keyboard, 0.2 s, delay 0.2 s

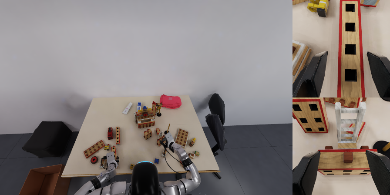R 145 912 413, -49 53 69, 82 3 57, 58. L -244 956 280, -20 70 69, 96 -1 29, 51. Camera 1004, 0 72 70, 100 -1 0

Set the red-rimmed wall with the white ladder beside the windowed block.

R> d1 f2 w1
